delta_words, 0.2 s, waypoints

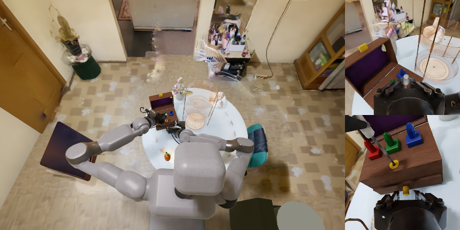R -32 1305 590, -44 73 52, 90 37 24, 31. L -43 1144 624, 47 65 60, 79 0 -62, 13. Camera 1331, 0 88 48, 100 0 0

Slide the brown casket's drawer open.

R right 0 open 1 L right 1 up 19 away 1 tipaway 1 close 13
